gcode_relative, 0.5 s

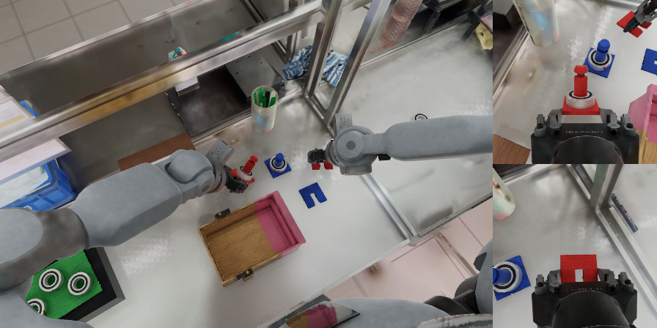R 433 -303 33, 32 -12 -94, -38 -93 -1, 62. L 473 -50 61, 17 -44 -88, -93 -38 1, 62. Camera 129 85 988, 37 -17 -91, -42 -91 0

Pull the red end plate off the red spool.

T1 G91 G1 X-0.5 Y0.3 Z-14.2 A-0.3 B0.0 C-0.1 S44.7
T2 G91 G1 X-0.9 Y1.4 Z-1.4 A0.2 B0.1 C-0.1 S44.8
